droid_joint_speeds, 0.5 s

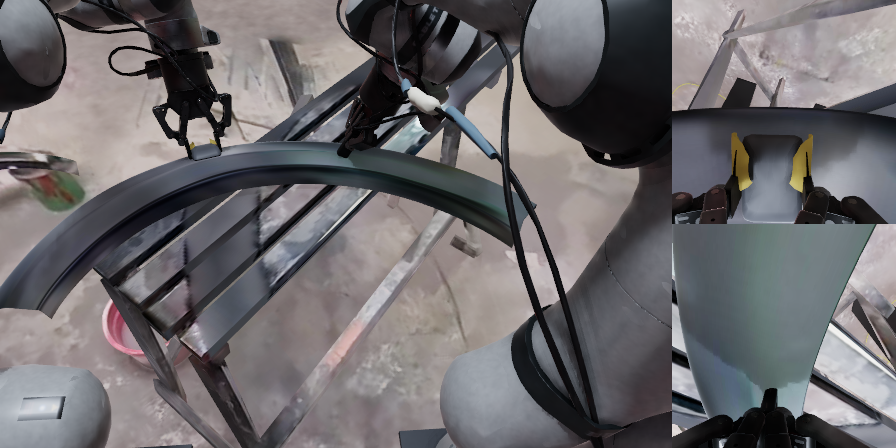R joints -1 6 9 -127 33 129 77, 520 -109 1005, -5 44 -90, -100 0 5, 0. L joints 3 31 -13 -90 -6 93 -29, 546 152 988, -47 -14 -87, 34 -94 -3, 52. Camera -132 -25 1602, 62 -7 -78, -7 -100 4

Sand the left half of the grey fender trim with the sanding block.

[0.00, 0.00, 0.00, 0.00, 0.00, 0.00, 0.00, 1.00, 0.16, -0.24, 0.09, -0.38, -0.11, 0.17, 0.08, 0.88]
